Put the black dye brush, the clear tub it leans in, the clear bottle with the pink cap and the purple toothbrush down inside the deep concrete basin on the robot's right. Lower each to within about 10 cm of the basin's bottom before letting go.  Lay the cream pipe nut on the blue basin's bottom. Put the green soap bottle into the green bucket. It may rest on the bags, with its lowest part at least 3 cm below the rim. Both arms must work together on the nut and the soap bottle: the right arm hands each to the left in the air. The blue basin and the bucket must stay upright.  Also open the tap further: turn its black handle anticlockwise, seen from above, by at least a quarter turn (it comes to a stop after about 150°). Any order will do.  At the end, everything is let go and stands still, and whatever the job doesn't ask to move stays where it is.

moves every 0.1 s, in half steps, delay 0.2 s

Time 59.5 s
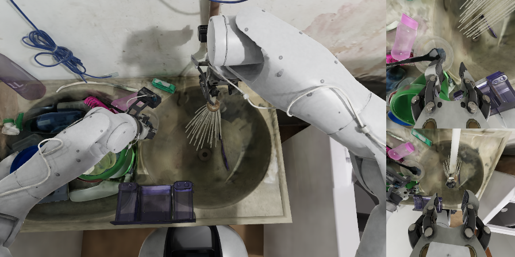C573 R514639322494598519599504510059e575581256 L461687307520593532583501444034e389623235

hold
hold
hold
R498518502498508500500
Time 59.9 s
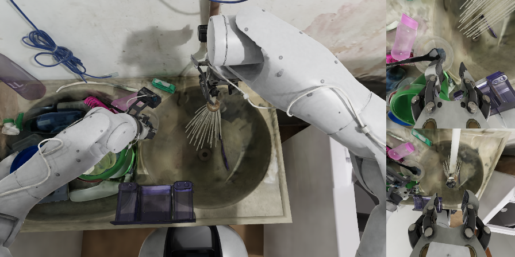C573 R514639322494598519599504510059e575581256 L461687307520593532583501444034e389623235

R499536504498516502500
R499554504496518503500
R496560503497516505500e497520507
R497552505498510502500e497512505
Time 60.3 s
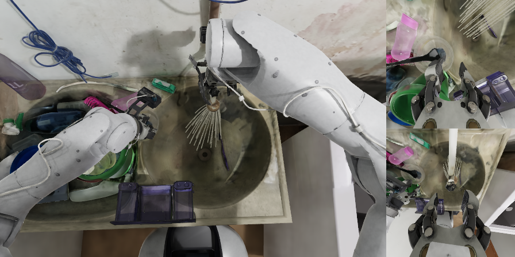C573 R514644323495598519600505503059e574582257 L461687307520593532583501444034e389623235

R503540504
R500522500498500500460
R502510500498500500460
R502502502500502500460
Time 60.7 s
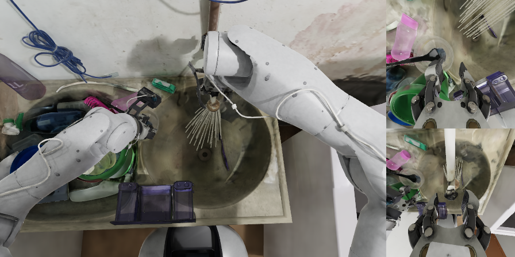C573 R513652324495598519600506497059e574586258 L461687307520593532583501444034e389623235

R500500500500500500467
R500500500500500500467
R500500500500500500467
R500500500502484498490
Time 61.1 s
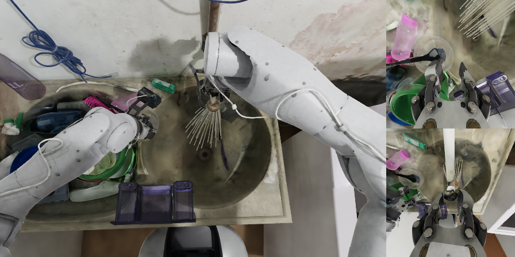C573 R513653324495598518600506497034e574586258 L461687307520593532583501444034e389623235

R500500500501468494490
R500500500502460491490
R500500500502456491490
R498500500502452491490e491480496
R498500500502450489490e491480496
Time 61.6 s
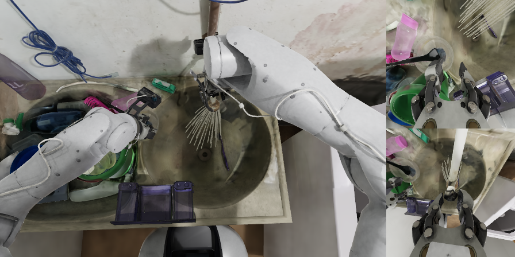C573 R513653324494598518598502521034e573584258 L461687307520593532583501444034e389623235

R498500500504446489490
R498502500504444489490
R498502500504444489490
R498500500504444489490
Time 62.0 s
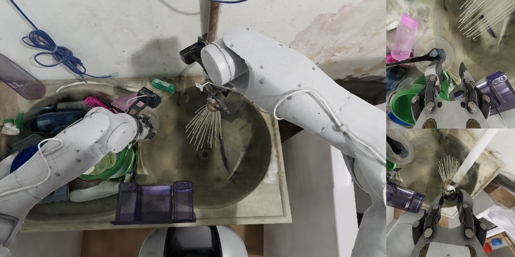C573 R513653324495598517585495553034e572582257 L461687307520593532583501444034e389623235

R496502499504442489490
R496502499502442489490
R496502499502444489490
R496502499502444489490e491488498
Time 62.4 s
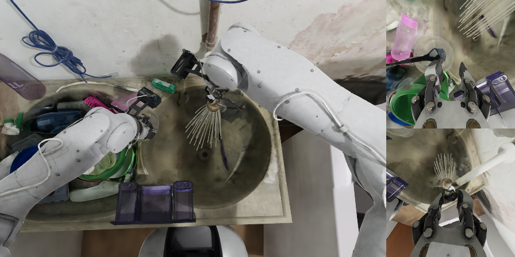C573 R514653323495598518549487586034e572581257 L461687307520593532583501444034e389623235

R496502499502446489490e493488497
R495502497502448489490
R495502497502452491490
R495502497502454491490
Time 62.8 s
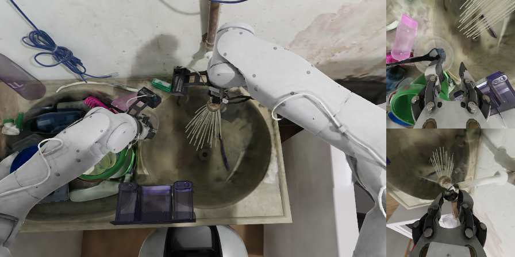C573 R514653323496598518509483598034e571579256 L461687307520593532583501444034e389623235

R495502497501458494490
R495502495501462494490
R495502495500480498527
R495502495498496502527
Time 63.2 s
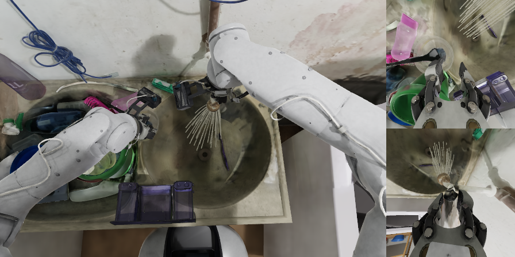C573 R514653323497598519475481595034e572580256 L461687307520593532583501444034e389623235

R497502496498500502522
R500500500500500500506
hold
hold
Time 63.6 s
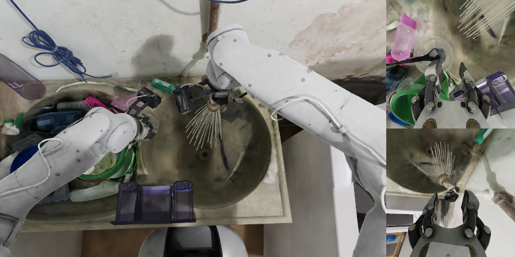C573 R514653323496598518470482594059e572580256 L461687307520593532583501444034e389623235

hold
R501476494500502500500
R502452489500504500500
R505436493502504500500
R507436495502506500500
R506462497
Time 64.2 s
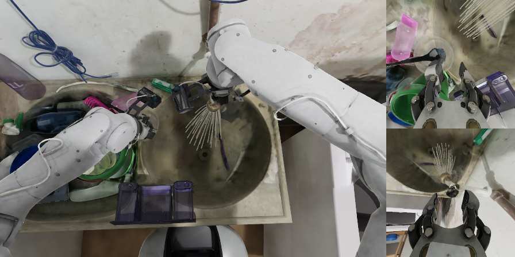C573 R513647321496598517471482594060e572577255 L461687307520593532583501444034e389623235

R504486501
hold
hold
hold
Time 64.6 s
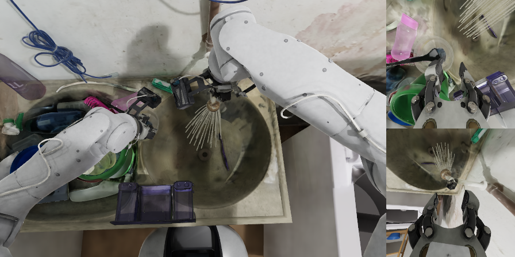C573 R514641320497598518473482595060e573573253 L461687307520593532583501444034e390623235

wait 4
R519494494497508507500 L500526502
R539486489496518511500 L501552504500502500500
R559478489496528513500 L502566502
R566476484496530513500 L505562503
R549484489498520509500 L504540501
R548486487498520511500 L502534502
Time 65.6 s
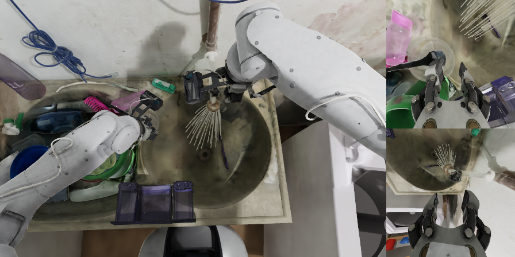C573 R522638318492598516489483598060e581571250 L462697309520593532583502444034e391626235

R558486481497528515500 L503536506
R550486486498522511500 L502530500
R548490485496520511500 L502514498500500500466
R557490477494526513500 L502504500500500500466
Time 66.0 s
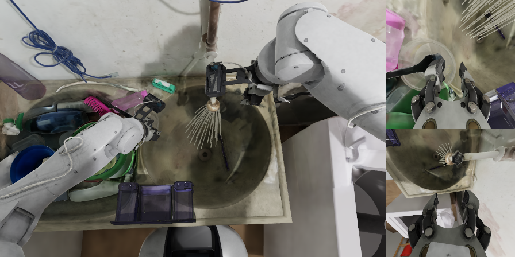C573 R531636315487598516506485599060e591570245 L462703310520593532583502444034e393629236

R550492485498522509500 L502502498500500500479
R548492483498520511500 L510480498500500500492
R556494475497526515500e550502452 L518458497500500500492
R550496483498522511500e537496460 L516460501502502500492
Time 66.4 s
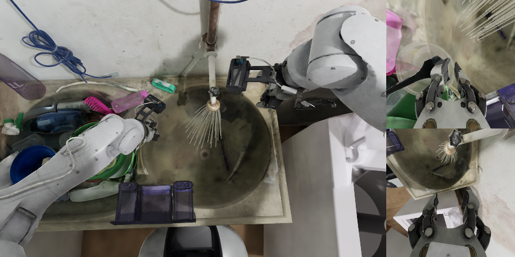C573 R541634312482597516522488597060e600571239 L462705310520593532583502444009e394629236

R544494484498520509500 L517462503e505500503
R543494482496522511500 L516462499e505500505
R548494483498520511500 L520460500
R526496489499512506500 L512478500
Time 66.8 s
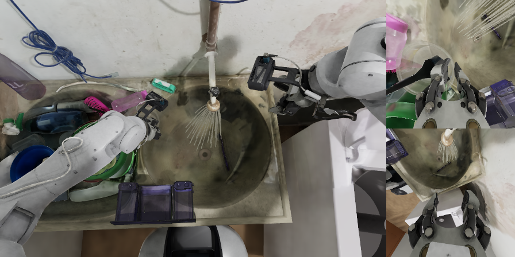C573 R550633308477596516538493592060e608572231 L465698309519593532583502444009e394628237

R521498490499510506500 L504490501
R522498490499510506500
R525498491499510506500e512498477
R519498492499508504500e507494482
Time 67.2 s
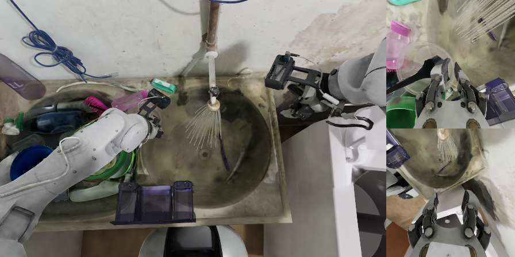C573 R557632305473595518549498587060e614574225 L467693309520593532583502444009e395627238

R515496495498508502500
R511496496498506502500
R511498496500504502500
R511500496500506502500
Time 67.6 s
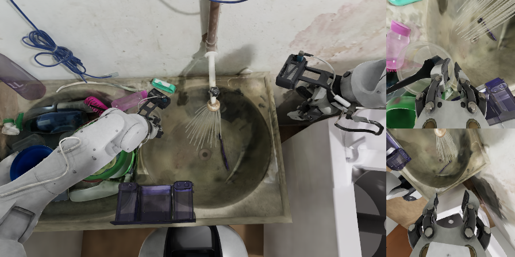C573 R561632303472594518555500584060e616574221 L467693309520593532583502444009e395627238

R511500496498506502500
R509500496
R506498499e499490492
Re497488494
